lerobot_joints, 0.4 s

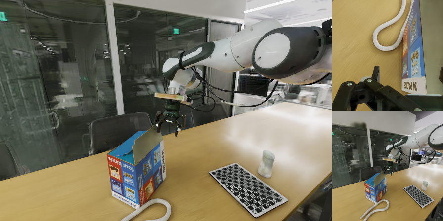R joints -4 53 14 -60 15 95 52, 683 166 280, -33 42 -85, 76 65 2, 88. Camera 62 431 608, 88 -38 -30, -40 -91 -3
{"j1.pos": -3.8, "j2.pos": 52.8, "j3.pos": 13.9, "j4.pos": -59.7, "j5.pos": 14.7, "j6.pos": 94.7, "j7.pos": 52.2, "grip.pos": 100}

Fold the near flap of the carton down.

{"j1.pos": 1.9, "j2.pos": 54.0, "j3.pos": 11.2, "j4.pos": -58.9, "j5.pos": 10.2, "j6.pos": 103.8, "j7.pos": 55.5, "grip.pos": 100}
